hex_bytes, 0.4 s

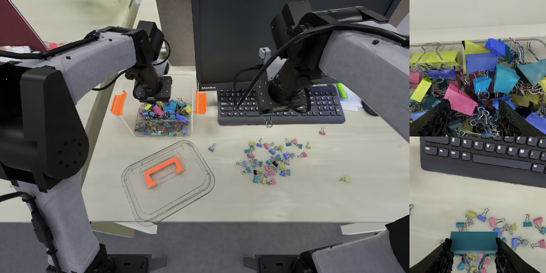R 154 399 312, -4 97 25, 99 1 15, 35. L -143 487 412, 5 97 22, 100 -3 -6, 40. Camera 564, -1 86 50, 100 1 0

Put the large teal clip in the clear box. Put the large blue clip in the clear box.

8ED5498678BB8B87E7ACC7FD75B5987F19267CB95C
